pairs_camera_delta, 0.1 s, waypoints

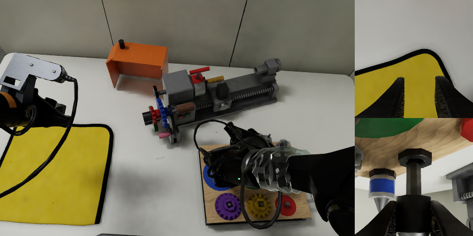R 212 62 665, 55 -10 83, -68 -63 38, 26. L -256 -22 567, 19 -7 98, 94 29 -17, 22. Camera 708, 0 -51 -86

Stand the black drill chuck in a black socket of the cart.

R: position x=+0 y=+2 z=+3 rotation rx=-0.8 ry=-0.8 rz=-0.2 grip=-26 | L: position x=+1 y=+0 z=-1 rotation rx=-0.5 ry=+0.0 rz=-0.5 grip=-1
